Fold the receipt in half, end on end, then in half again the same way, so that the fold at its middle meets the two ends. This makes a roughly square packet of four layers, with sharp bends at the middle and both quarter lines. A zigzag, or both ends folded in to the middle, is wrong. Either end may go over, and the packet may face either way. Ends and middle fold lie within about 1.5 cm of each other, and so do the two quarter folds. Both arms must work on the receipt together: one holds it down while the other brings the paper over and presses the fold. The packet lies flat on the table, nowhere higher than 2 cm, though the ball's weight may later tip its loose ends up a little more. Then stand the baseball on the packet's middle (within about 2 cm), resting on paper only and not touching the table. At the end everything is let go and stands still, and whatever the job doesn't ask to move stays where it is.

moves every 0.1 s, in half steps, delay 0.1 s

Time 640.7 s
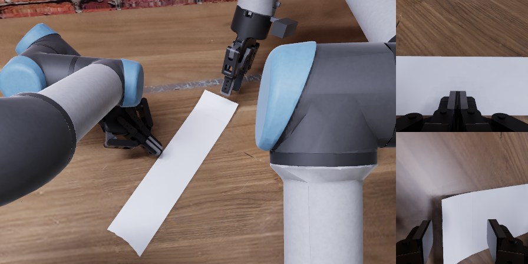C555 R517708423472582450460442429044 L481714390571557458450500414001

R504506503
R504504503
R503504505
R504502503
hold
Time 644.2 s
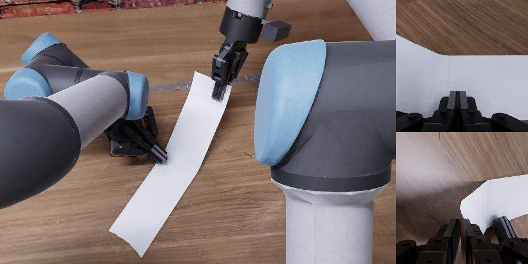C555 R509694408471582450459442430005 L483716387571557459449501414001

R460436440513500492494 L499506496
R457446431540500475494 L499506496
R456452429562500464494 L499506496
R461466436559500466494 L499506496
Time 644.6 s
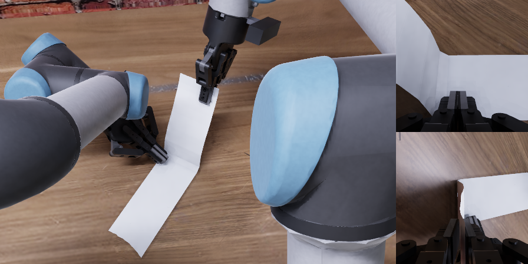C555 R503686398479590463454457422005 L483716387571557459449501414001

R469474449539500479494 L499506496
R484488473515500492494 L499506496
R492492489507500497494 L499506496
R498496500 L499506496
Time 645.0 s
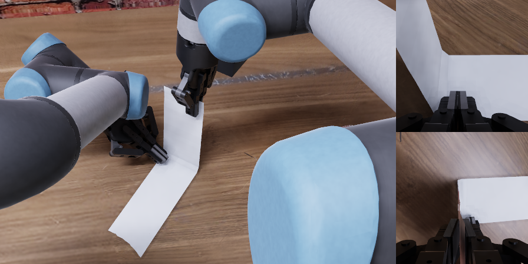C555 R499682390491598485450482415005 L483716387571557459449501414001

R498496500 L499506496
R498496500 L499506496
R498496500 L499506496
L499506496
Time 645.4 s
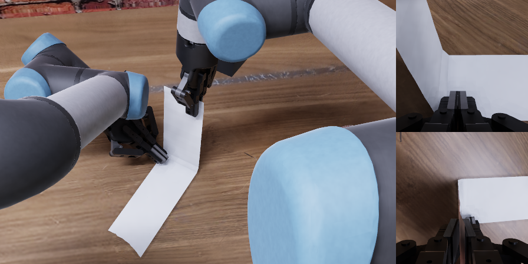C555 R498682390491598485450482415005 L483716387571557459449501414001

L499506496
L499506496
L499506496
L499506496
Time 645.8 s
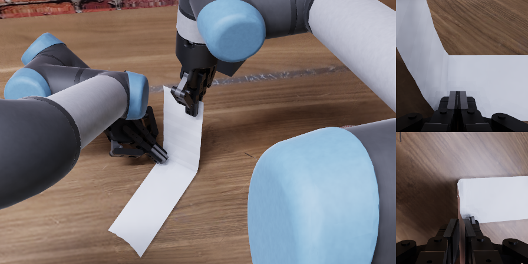C555 R498682390491598485450482415005 L483716387571557459449501414001

L499506496
L499506496
L499506496
R498500498504500499494 L484498502
R497500495507500495494 L471490506
R487490478520500489494 L435486519496500497499
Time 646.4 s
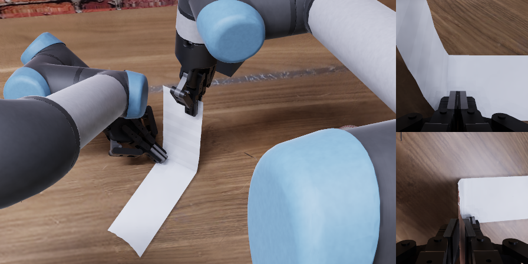C555 R498681389492599487450485415005 L481715387571557459449500414001

R479480463529500482494 L409488529493500491499
R464480430544500474494 L400488520492500487499
R452486412551500469494 L409488499492500487499
R442506395560500464494 L422486479492500489499
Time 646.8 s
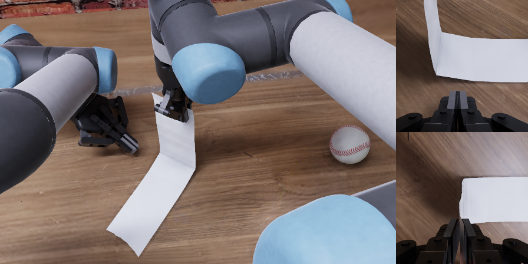C555 R492678379506599512450514415005 L465713390574550456449500414001

R442520395562500460494 L425486473494500489499
R446546399562500460494 L437486459494500489499
R451560408560500462494 L443486445493500491499
R460580426538500475494 L468490459495500495499
